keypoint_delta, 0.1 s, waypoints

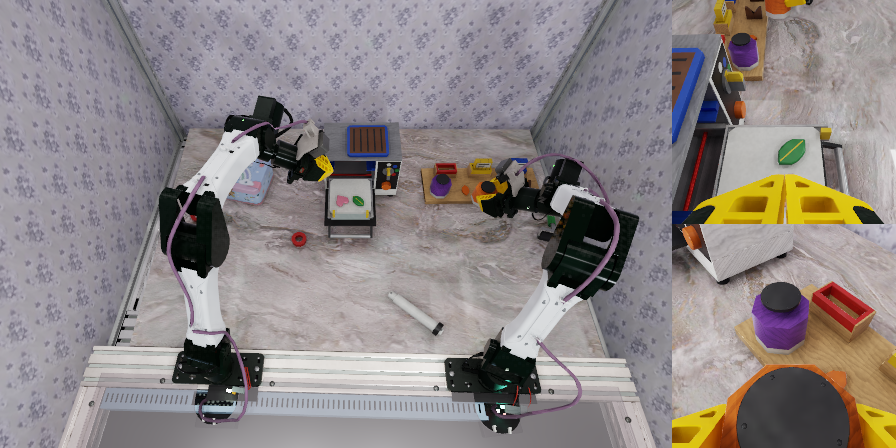R 371 805 590, -67 48 56, 64 -2 77, 52. L -36 694 579, 87 50 -1, -2 1 -100, 0. Camera 906, -2 85 53, 100 2 0

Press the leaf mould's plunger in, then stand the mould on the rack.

R521522499515502522506502498 L500500500499501500499500500
